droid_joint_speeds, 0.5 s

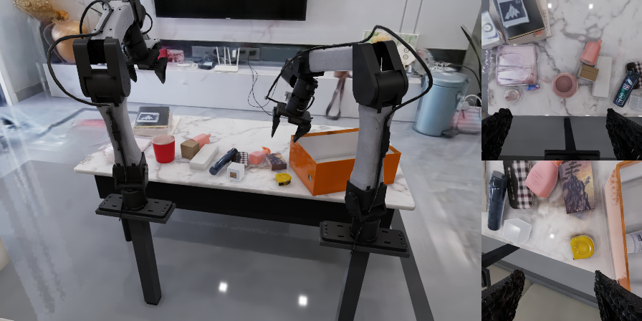R joints 36 94 81 -64 -13 27, 255 -79 154, 4 30 -95, 17 -94 -30, 69. L joints 12 78 99 -85 5 11, 273 357 305, 43 1 -90, 1 -100 -1, 94. Camera -706 -149 602, 85 18 -49, 21 -98 0

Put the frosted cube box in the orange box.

[0.14, -0.05, -0.27, 0.43, -0.07, -0.49, 0.27, 0.00, 0.00, 0.00, 0.00, 0.00, 0.00, 0.00]
